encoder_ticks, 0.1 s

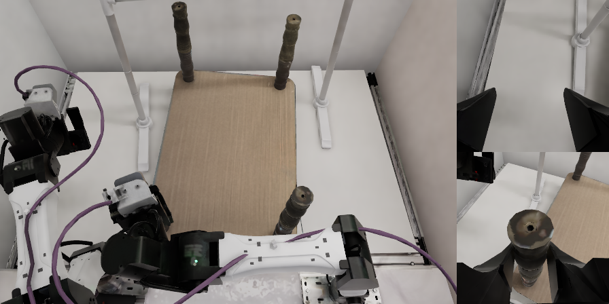R joints 92 108 103 -21 69 21, 112 175 342, 90 41 -16, 42 -91 5, 36. L joints 26 54 53 -29 10 5, 287 408 258, 83 21 -52, 25 -97 1, 80. Camera -141 -3 961, 50 1 -87, 5 -100 1
3099,3279,3218,1814,2832,2284,36,2343,2665,2646,1715,2156,2100,80

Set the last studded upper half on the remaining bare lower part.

3110,3383,3403,1547,2939,2497,28,2343,2665,2646,1715,2156,2100,80
